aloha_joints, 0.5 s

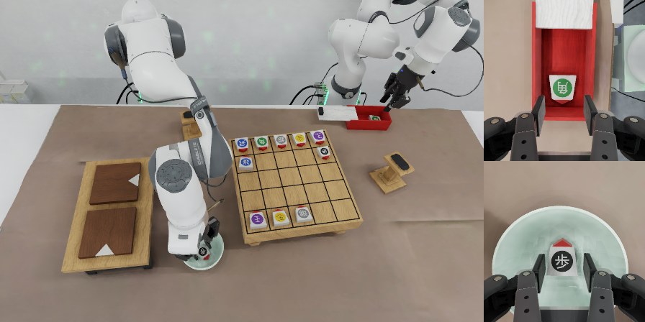R joints 19 49 -3 -63 6 117 -26, 748 -151 34, 8 8 -99, 67 -74 -1, 44. L joints -28 -79 51 -168 38 97 75, 227 477 92, 0 -21 -98, -100 0 1, 44. Camera 1052 -54 873, -59 1 -81, 0 100 2
[-0.492, -1.376, 0.891, -2.927, 0.664, 1.686, 1.314, 0.50, 0.333, 0.855, -0.060, -1.099, 0.101, 2.044, -0.456, 0.50]

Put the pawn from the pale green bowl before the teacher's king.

[-0.492, -1.376, 0.891, -2.928, 0.664, 1.688, 1.314, 0.51, 0.332, 0.865, -0.050, -1.106, 0.103, 2.081, -0.458, 0.45]
